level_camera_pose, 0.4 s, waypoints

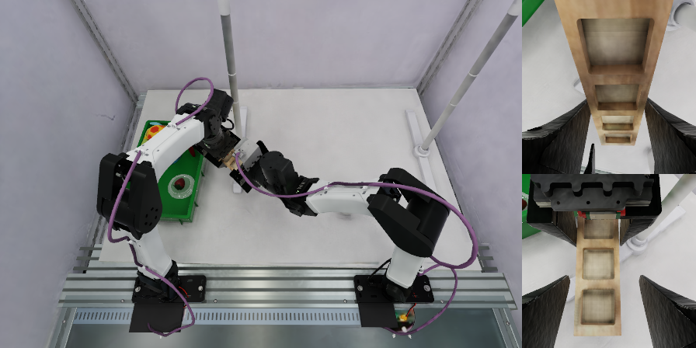R -73 716 445, -67 29 69, 65 -22 73, 72. L -127 737 489, -2 95 32, 64 -23 73, 54. Camera 847, -3 87 50, 100 4 0
R482679361433529569565478573072 L468684372498595532564477573054

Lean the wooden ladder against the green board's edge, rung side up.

R495678354435532569565478572073 L466679376498594535565474572013
